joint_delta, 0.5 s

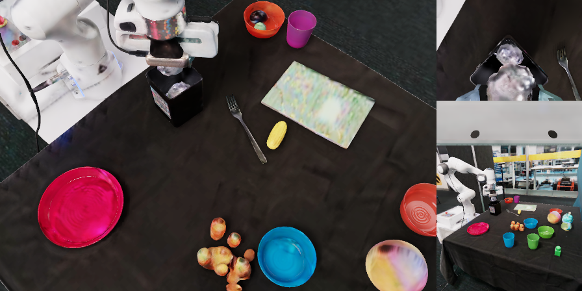R joints 12 -41 -4 -157 -3 118 108, 329 44 179, 1 0 -100, 80 60 1, 54. Camera 749 -270 775, -31 34 -89, 74 67 0

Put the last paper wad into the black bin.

R492542497466503571518496
